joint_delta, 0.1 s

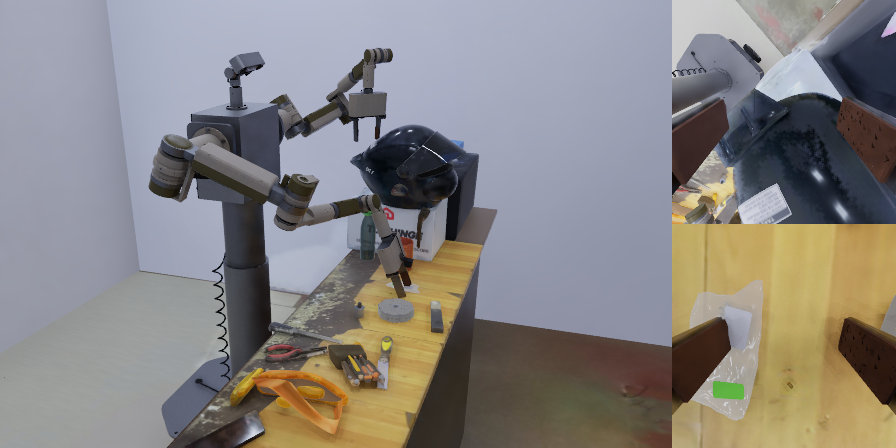R joints -24 97 -65 -133 -76 -106, 560 14 25, 35 1 -94, 4 -100 0, 83. L joints -36 14 -110 68 -120 4, 289 470 406, -1 0 -100, 69 72 -1, 84. Camera 935 -1682 872, -32 88 -34, 94 34 0

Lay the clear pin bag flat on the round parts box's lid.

R513501492517483517501
